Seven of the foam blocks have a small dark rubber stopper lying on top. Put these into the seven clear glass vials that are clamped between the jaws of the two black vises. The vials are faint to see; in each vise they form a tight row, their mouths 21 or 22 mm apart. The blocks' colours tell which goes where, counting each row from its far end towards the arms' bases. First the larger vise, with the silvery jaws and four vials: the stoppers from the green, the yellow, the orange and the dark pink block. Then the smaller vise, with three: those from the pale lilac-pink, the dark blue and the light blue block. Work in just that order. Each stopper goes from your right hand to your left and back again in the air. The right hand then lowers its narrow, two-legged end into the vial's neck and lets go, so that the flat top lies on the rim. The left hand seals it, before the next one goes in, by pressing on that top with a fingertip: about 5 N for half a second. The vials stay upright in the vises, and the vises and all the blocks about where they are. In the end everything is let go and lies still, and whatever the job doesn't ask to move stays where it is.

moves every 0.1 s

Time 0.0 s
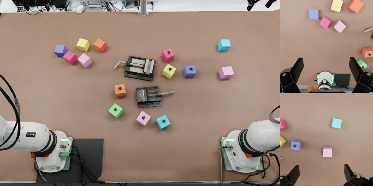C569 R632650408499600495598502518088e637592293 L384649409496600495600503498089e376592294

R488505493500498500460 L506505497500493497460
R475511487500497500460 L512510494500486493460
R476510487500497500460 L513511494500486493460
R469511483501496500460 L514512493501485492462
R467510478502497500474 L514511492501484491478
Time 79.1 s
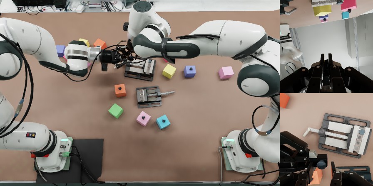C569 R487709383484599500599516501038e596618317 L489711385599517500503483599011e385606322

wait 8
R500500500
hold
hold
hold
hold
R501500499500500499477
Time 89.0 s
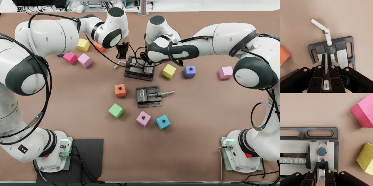C569 R514741393494600495598505480015e599623325 L474729398500600500542500591006e406608316

R497501502
R497500502
R497500502
hold
R499501500
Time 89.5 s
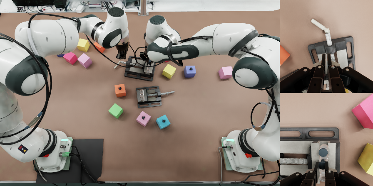C569 R513741393494600495598505480015e599623325 L474729398500600500542500591006e406608316

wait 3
R501501499
hold
hold
R501501499
R501501499
R501502499
R501502499
R501502499
R501502499
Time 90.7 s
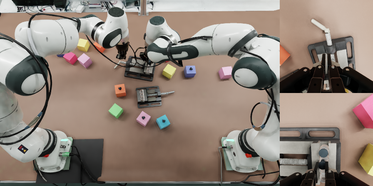C569 R513742393493600495598506480015e599624325 L474729398500600500542500591006e406608316

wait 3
R501502499
R501503499
R501503499
R501503499
R501503499
R501503499
R501503499
R501503499
R501502499
R501502499
R501502499
R501502499
R501502499
R501502499
R501502499
R501502499
R501502500
R501502500
R501502500
R501502501
R501502501499500499516
R501502501499500499516
R500500501499500500515
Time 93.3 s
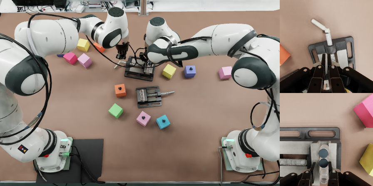C569 R513743393493600495598506480029e599624325 L474729398500600500542500591006e406608315

R502499501
R501496502
R500494503
R500494503
R500494502
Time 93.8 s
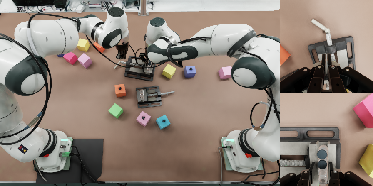C569 R514744393493600495598506480031e599624326 L474729398500600500542500591006e406608315

R500494501
R499495500
R499497499
R500498499
R500498498
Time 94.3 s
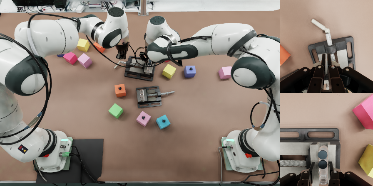C569 R514743394493600494598505480031e599624326 L474729398500600500542500591006e406608315

R500484498
R500469498
R500469498
R504462495502491500500
R508460491503483500500
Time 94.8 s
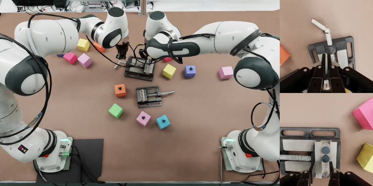C569 R512735394493600494599506484031e600621324 L474729398500600500542500591006e406608315

R517465482503477499500
R527470473503475499500
R536481466504474498500
R543489461504473498500
R545494459505473498500
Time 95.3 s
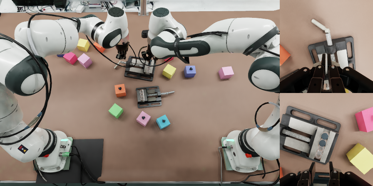C569 R518726385495600493598506517031e605613318 L474729398500600500542500591006e406608315

R545496459506472499500
R544497460506472499500
R544496460507473499500
R544495461507473499500 L513500499
R543495461507473499500 L526500498
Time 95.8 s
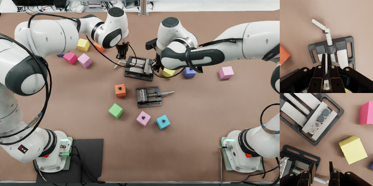C569 R529725372498600494586505551031e613603309 L475729398500600500541500591006e406608315

R542495463506474500500 L541500498
R540495465506476500500 L552501499
R534495472505481500500 L548503502
R532495474505482500500 L549506505
R530495474505482500500 L550508507
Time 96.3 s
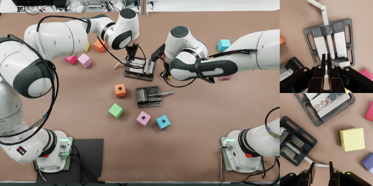C569 R539724361500600495568503574031e618596298 L489727394501600501541499591006e412612316

R528496476504483501500 L548508508
R530496475505483501500 L551509507
R531496475505482500500 L553510506
R531495476505483500500 L551510506
R525495483505489500500 L543519506
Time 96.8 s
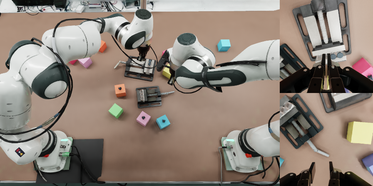C569 R546723352501600495549503587031e621593289 L505728394501600501542499591006e420620318

R518496491505494501500 L533525507
R513497497505498501500 L524529507
R509498499504500501500 L518528507
R508499500504500501500 L515524507
R507499500504500501500 L512518506
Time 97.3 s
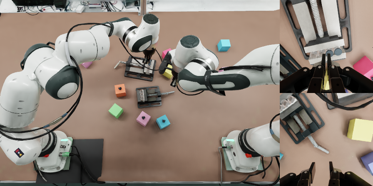C569 R548723351501600497546502589031e622592285 L512736394500600500541500591006e425627321

R507499499503500501500 L510514506
R506498499 L508511505
R504497499 L507509505
R501498500 L507509505
L507509505
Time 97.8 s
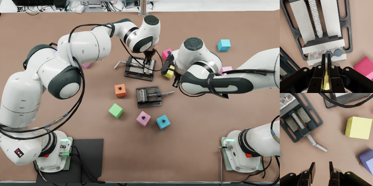C569 R550722350501600500546500589031e623591282 L512738394500600500541500591006e426629322

R498501500 L507509505
R498501501 L507510505
R498502501 L508510505
R498502501 L508510505
R498502501 L508509506
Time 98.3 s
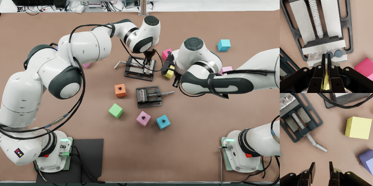C569 R550722350501600500546500589031e623591282 L512739394500600499541501591006e426630322

R498502500 L508509506
R498502500 L508509506
R498501500 L508509506
R498502501 L507509505
R498502501 L505507504
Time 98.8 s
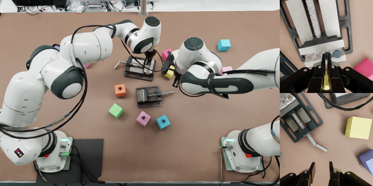C569 R550722350500600500546500589031e623591282 L513740394500600500542500591006e427631322

R498501501 L504505503
R498501501 L503503502
R498501501 L503503502
R498501501 L502503501
R498501501 L502504501
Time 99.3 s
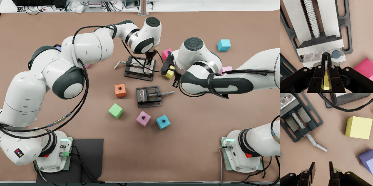C569 R550723350501600500546500589031e623591282 L514741395500600500542500591006e427633323

R498500501 L501505501
R498500501 L501504501
R498499501 L501503501
L501502501
L501502501
